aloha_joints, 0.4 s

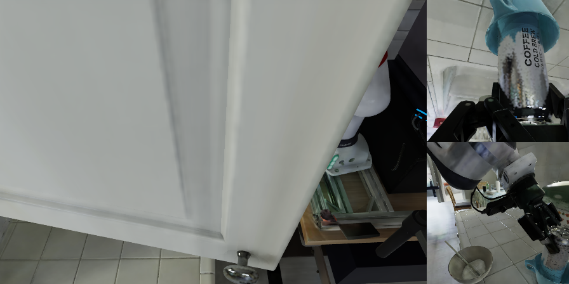R joints -13 25 -12 -116 -70 150 112, 588 -335 139, 17 -65 -74, 96 26 -2, 52. Camera 422 614 819, -3 -66 -75, -100 4 0
[-0.220, 0.437, -0.211, -2.027, -1.221, 2.626, 1.954, 0.62]

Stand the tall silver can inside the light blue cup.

[-0.199, 0.471, -0.230, -2.014, -1.287, 2.634, 2.038, 0.62]
